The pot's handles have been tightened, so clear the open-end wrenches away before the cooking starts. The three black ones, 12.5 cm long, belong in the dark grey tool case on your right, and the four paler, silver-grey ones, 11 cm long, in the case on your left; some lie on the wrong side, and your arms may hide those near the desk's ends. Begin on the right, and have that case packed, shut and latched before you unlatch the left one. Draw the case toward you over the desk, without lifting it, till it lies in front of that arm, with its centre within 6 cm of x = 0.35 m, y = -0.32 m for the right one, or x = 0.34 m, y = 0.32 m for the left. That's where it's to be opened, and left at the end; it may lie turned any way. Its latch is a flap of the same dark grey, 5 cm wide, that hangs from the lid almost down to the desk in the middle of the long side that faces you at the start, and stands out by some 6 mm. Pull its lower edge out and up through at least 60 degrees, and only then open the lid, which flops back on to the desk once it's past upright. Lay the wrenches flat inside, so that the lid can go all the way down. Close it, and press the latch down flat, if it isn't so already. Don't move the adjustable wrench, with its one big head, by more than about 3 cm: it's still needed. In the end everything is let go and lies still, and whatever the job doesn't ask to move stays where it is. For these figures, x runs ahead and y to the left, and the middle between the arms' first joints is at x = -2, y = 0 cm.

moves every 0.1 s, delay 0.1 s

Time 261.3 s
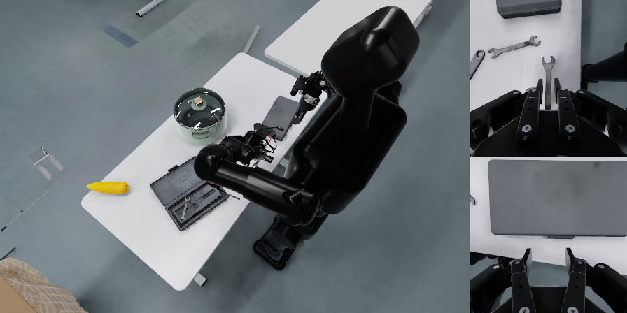C560 R569761451482598509451499413049e624656457 L526767406524591534581500442020e479670343

R471499486501496503500e470499503 L473500482500495500490
R468500486501497504500e466498502 L472500480500495500490
R465498487502496504500 L470500479500494500490
R467500486502496503500 L470500479500494500490
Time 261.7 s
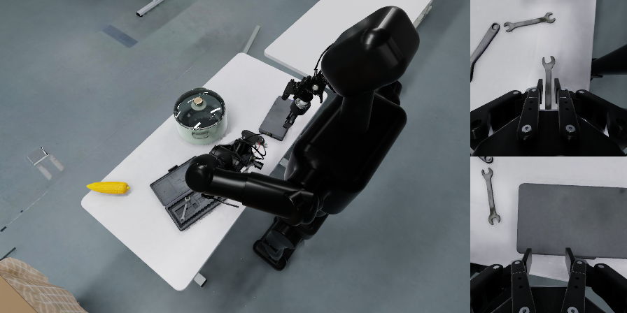C560 R557761446477597510455498411049e613657459 L514767399522591535585500448020e474667334

R467503485502496504500 L469500479500495500490
R469504485501496504500e463499495 L469500479500495500490
R470506484501496503500e461497492 L469499479500494500490
R465503486503496503500 L470499479500494500490
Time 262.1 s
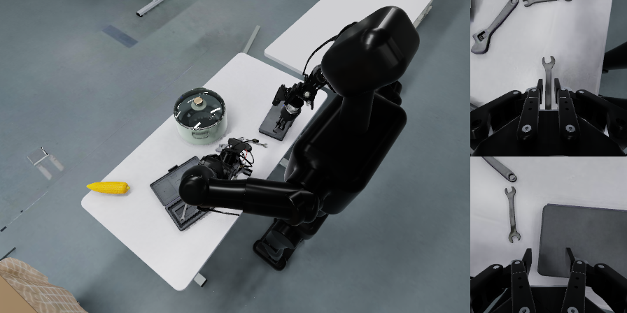C560 R544762440472595511458498409049e601659458 L502767391519591537589500454020e472664324

R468505485502496503500 L470500480500495500490
R470508485501496503500 L469500480499495500490
R472510486501497503500e466501486 L468500479499494501490
R472510486501497503500e465498483 L468500480500494501490
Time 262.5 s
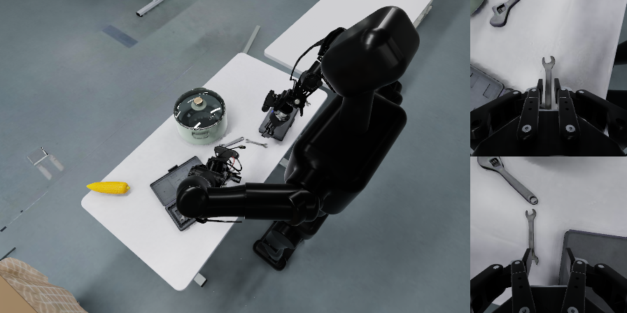C560 R531765436467594512462499407049e588661455 L490766383517591538592499461020e471661315

R475505488502496503500 L469500479500494500490
R481504490501497502500 L469500479500495500490
R485505492500498501500 L469500479500495501490
R492504495e484495489 L468500479500494501490
